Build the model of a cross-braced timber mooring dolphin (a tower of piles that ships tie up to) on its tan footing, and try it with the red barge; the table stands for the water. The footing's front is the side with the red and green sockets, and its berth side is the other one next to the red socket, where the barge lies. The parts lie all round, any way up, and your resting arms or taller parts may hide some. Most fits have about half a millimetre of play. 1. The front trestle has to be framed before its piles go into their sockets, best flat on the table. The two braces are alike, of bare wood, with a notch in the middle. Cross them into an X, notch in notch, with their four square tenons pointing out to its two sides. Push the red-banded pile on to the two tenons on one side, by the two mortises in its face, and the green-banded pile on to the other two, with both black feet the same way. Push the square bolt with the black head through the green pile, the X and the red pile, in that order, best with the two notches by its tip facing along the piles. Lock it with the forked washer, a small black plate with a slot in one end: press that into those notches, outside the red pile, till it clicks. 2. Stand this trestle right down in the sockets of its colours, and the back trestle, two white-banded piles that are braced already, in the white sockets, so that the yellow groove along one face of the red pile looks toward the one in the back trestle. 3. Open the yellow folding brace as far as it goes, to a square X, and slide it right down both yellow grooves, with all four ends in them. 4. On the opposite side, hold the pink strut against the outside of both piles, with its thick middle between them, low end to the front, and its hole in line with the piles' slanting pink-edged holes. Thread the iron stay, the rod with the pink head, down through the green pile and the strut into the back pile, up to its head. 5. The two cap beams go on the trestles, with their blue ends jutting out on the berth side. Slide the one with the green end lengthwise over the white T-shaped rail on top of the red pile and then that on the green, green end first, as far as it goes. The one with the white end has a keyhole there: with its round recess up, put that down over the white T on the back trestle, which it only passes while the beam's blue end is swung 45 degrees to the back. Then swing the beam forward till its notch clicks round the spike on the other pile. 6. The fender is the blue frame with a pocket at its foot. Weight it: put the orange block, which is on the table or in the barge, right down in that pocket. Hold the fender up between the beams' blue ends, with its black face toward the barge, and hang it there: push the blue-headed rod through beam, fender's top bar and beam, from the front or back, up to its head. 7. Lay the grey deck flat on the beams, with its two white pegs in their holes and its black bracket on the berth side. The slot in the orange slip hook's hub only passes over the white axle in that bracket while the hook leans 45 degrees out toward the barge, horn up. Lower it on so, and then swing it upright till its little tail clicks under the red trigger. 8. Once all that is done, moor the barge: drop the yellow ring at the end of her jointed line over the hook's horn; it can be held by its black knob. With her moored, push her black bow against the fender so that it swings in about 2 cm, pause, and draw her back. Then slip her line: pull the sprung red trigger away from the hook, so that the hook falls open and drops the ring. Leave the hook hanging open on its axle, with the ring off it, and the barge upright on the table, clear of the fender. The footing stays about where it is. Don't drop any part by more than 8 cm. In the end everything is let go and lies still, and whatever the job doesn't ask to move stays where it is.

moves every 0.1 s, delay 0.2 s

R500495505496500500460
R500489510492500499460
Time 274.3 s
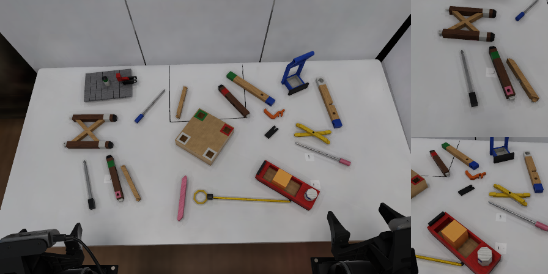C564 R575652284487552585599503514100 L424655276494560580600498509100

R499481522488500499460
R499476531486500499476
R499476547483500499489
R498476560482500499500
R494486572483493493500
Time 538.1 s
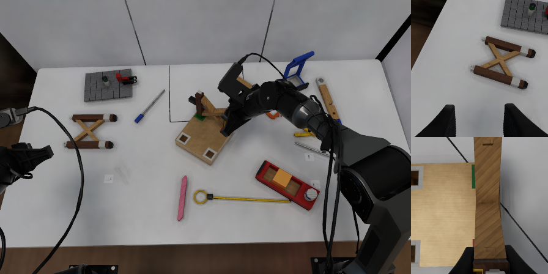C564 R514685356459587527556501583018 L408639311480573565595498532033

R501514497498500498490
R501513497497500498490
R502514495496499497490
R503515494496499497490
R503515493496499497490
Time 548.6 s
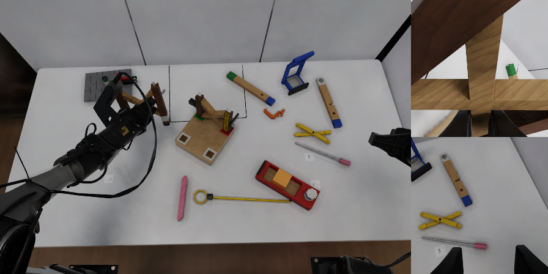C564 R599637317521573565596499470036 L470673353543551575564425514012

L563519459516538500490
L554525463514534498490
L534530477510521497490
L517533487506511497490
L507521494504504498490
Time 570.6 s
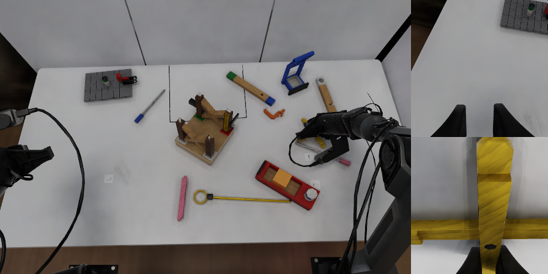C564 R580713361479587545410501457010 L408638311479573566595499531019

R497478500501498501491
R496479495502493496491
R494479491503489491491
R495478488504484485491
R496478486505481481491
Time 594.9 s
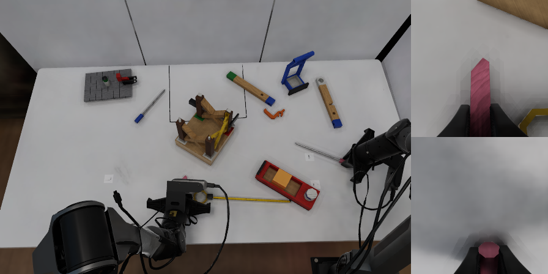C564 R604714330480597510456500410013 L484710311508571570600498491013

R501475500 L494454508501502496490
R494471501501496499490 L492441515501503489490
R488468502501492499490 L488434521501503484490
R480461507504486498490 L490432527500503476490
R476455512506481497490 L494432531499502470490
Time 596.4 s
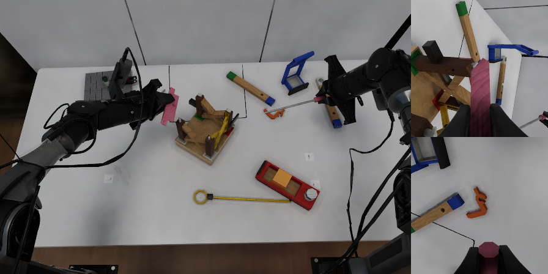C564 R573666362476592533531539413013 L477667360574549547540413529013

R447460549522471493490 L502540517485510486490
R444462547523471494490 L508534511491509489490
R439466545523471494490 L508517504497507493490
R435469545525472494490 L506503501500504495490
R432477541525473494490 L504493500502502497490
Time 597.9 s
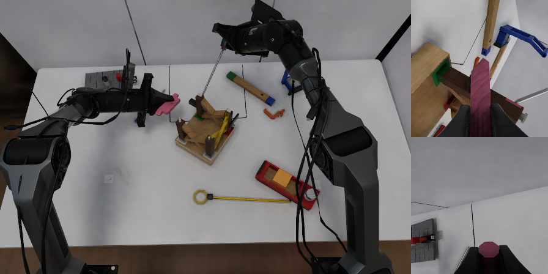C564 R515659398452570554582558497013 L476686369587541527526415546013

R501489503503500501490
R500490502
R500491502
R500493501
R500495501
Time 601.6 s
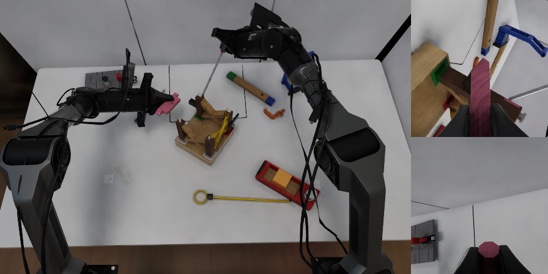C564 R514660396452567557581558500013 L476686369587541527526415546013

R494503494
R493504493
R492505492
R492505493
R492504493
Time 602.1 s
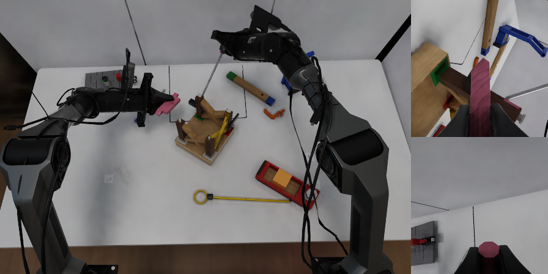C564 R514660396453566559581558500013 L476686369587541527526415546013

R493504494
R493504494497499501490
R493504493497499501490
R493504493497499501490
R493504494498499501490
R493504494
R494504494
R500500500500500500490
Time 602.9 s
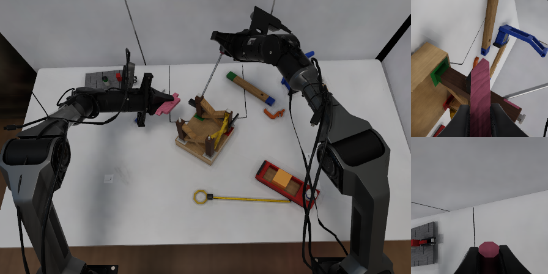C564 R514660395453565559581558501013 L476686369587541527526415546013

R500500500
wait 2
R503497503
R506493507500501500490
R507491508
R509490509
R510488510
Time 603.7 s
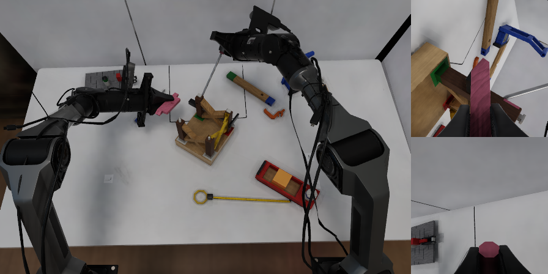C564 R514660396452566558582557502012 L476686369587541527526415546013

R510488510501503501490
R510488510501503501490
R510488510501503501490
R510488509
R510488509501503501490
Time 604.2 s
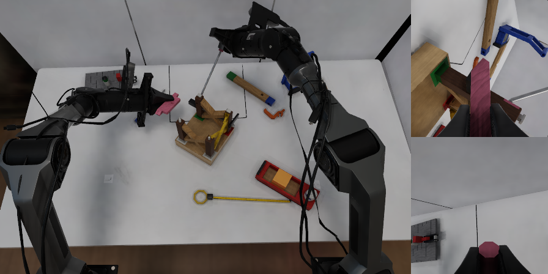C564 R513658396452567557582558502012 L476686369587541527526415546013

R511489511
R511487511502503500490
R510488509502503501490
R508489507503503501490
R507490506504502501490
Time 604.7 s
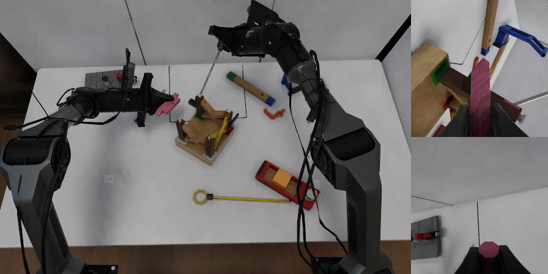C564 R513658396452568555582558501012 L476686369587541527526415546013

R506491504504502501490
R506490505504502501490
R507489506504502502490
R507488507504502502490
R506488507504502501490
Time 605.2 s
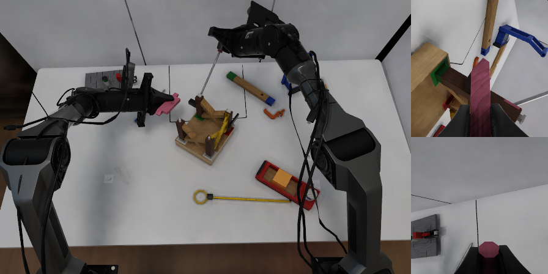C564 R513659395452569554582557500012 L476686369587541527526415546013

R507489507504502501490
R507489507504502501490
R507489507504502501490
R507490507503502501490
R506491506503502501490
R505492505502502501490
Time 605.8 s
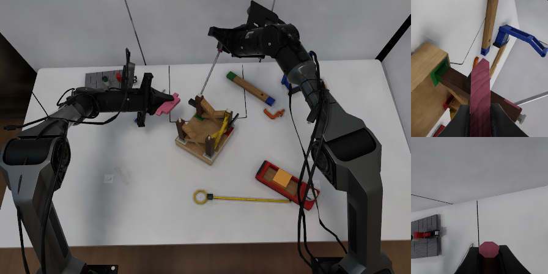C564 R512658396451568555582558501012 L476686369587541527526415546013

R504493504
R503494503
R501497502
hold
R501506500
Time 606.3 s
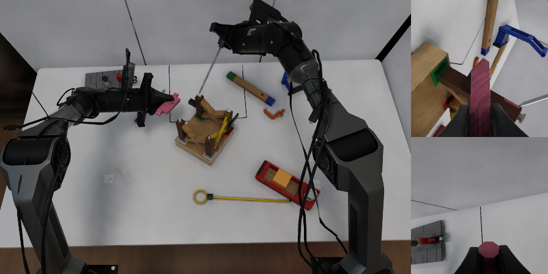C564 R513654397451565558580560500012 L476686369587541527526415546013

R501508500
R501508500
R501507499
R501507500
R501507500
R501506499
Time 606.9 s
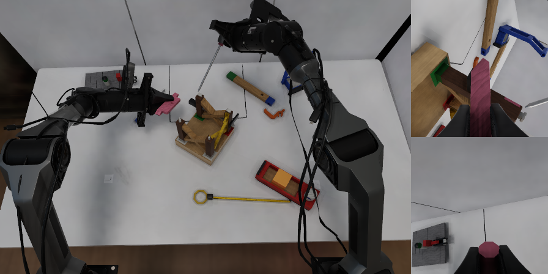C564 R513654397451565558580560501013 L476686369587541527526415546013

R500504499
R500502499
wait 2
R503501500
R506501501500501501490
R507502501
R509501501
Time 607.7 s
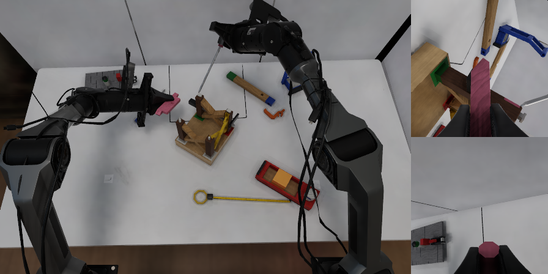C564 R513656397451567557581559500013 L476686369587541527526415546013

R505494502
R502489502503500502490
R500487502504500502490
R500487502503501502490
R501488503503501502490
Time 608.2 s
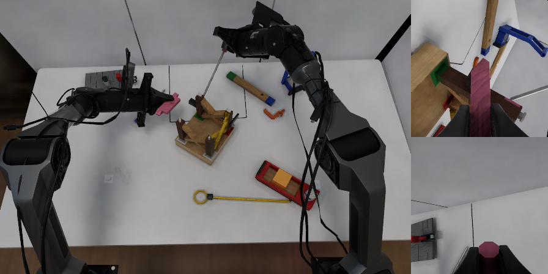C564 R516659396452568555582558500013 L476686369587541527526415546013

R500488502503501502490
R500489502502501502490
R500492502
R500496501
R500498501
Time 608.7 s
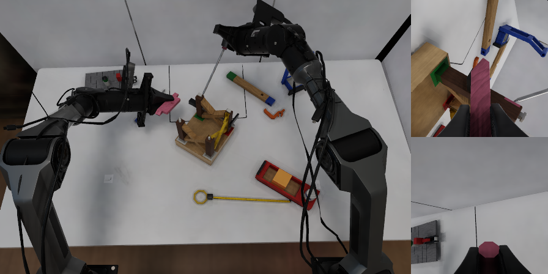C564 R516657397452566557581559501013 L476686369587541527526415546013

hold
hold
hold
hold
hold
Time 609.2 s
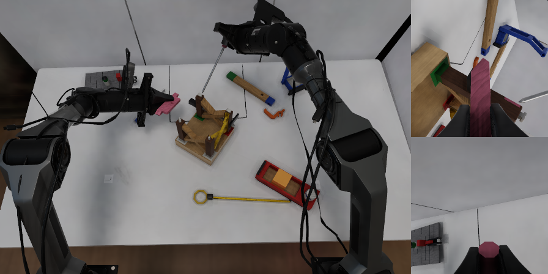C564 R516656397451566558581559500013 L476686369587541527526415546013

hold
R499503499
R497503497
R496504497
R495505496
R496504496
R496504496
R496502496
R496502496
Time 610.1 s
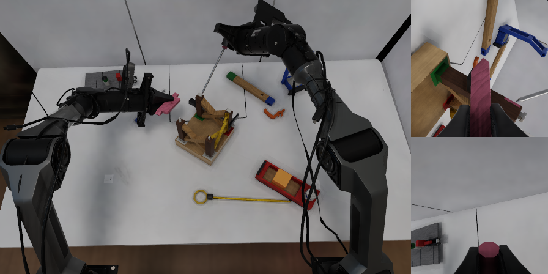C564 R516657397452566558580559499013 L476686369587541527526415546013

R496501497
R496501497
R496501497
R495501497
R496501498
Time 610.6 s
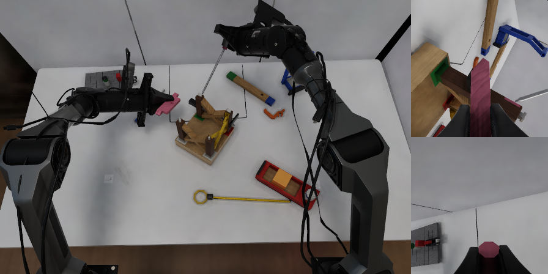C564 R516657397452566558580559499013 L476686369587541527526415546013

R498500499
hold
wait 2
R500502499
R498503498
R497503497
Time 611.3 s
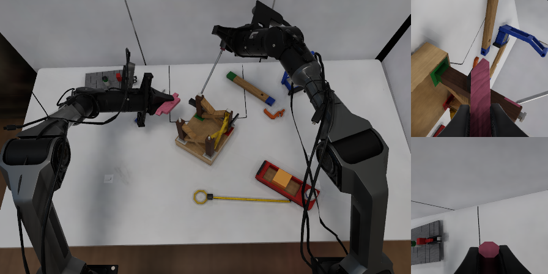C564 R515657396451566557580559500013 L476686369587541527526415546013

R497504496
R497504496
R497504497
R497504497
R497504496
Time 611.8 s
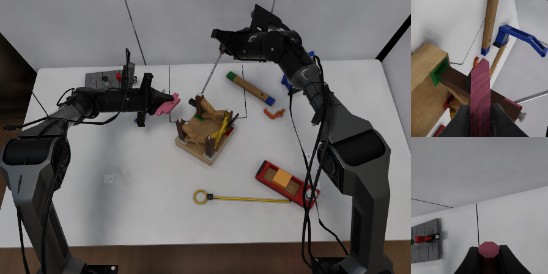C564 R514659394452566557580559499013 L476686369587541527526415546013

R497504496
R496504496
R497503497
R498502498
hold
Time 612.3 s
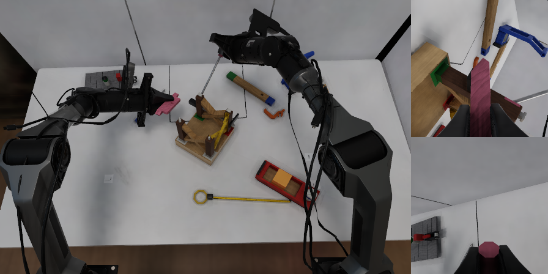C564 R513661393452566558581559499013 L476686369587541527526415546013

hold
hold
L494509498499501501490
L488518497499501503490
L489528503497504502490
L492536509494507502490
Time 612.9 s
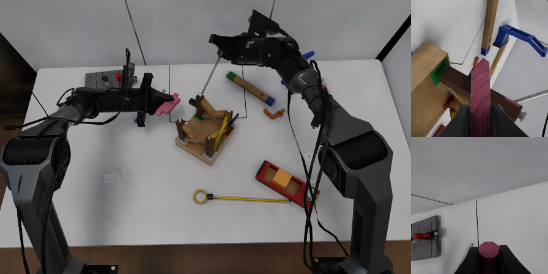C564 R513661393452566558581559500013 L476686369587541526526415545013

L512529505492511499490
L530518498491514497490
L539507488493511496490
L540501482496508497490
L526501487498504499490
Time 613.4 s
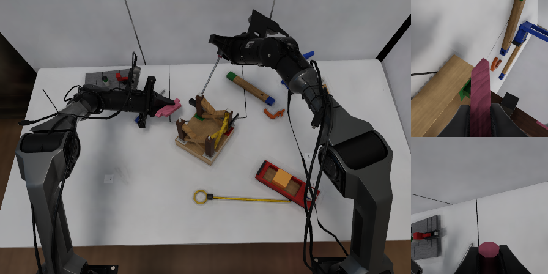C564 R513661393452566558581559500013 L480696370590541512530419550013

L512501494
L503500500
hold
hold
hold
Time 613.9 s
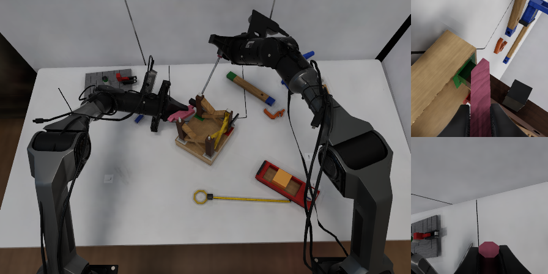C564 R513661393452566558581559500013 L486697367591541507532419550013

hold
hold
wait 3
L503500498
L505501497
L508501495
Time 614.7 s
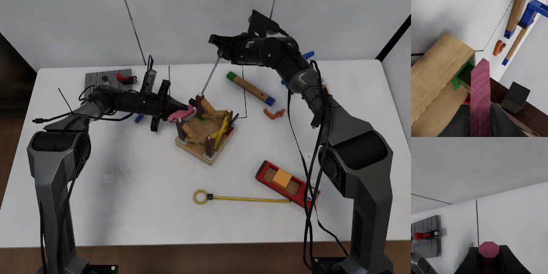C564 R513661393452566558581559500013 L486697367591541508531419550013

L510500494
L508500495
L508500496
L508500495
L508499495
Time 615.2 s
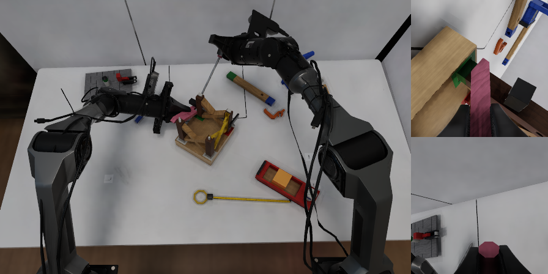C564 R513661393452566558581559500013 L488697365591541509531420551013

L509499495
L508499495501502500490
L508500495501503500490
L508500494501503499490
L509500493501503499490
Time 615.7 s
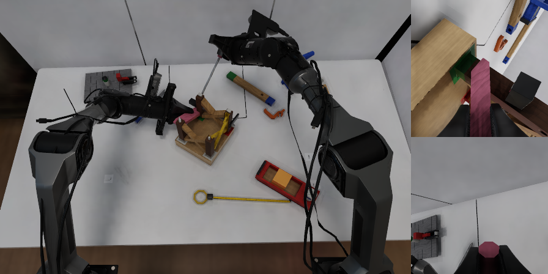C564 R513661393452566558581559500013 L490697364591541508531420551013

L511500492501504499490
L500500500500500500490
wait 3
R500501503499500500509
R501502506497500499500
R501503506497500499500
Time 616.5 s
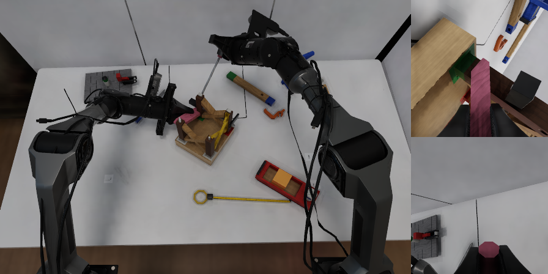C564 R513661393452566558581559500013 L490697364591541508531420551013

R500504502
R499505499
R498506498500500500500
R498505498
R497504497
